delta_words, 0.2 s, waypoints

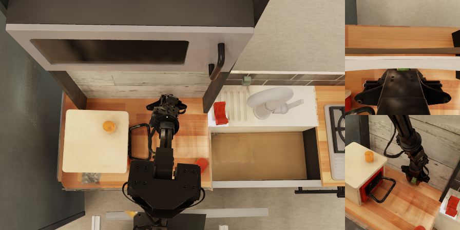R 24 829 201, -1 94 33, 100 0 2, 22. Camera 997, 5 98 21, 100 -5 0

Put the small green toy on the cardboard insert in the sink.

R right 50 up 31 near 32 tipaway 1 close 22
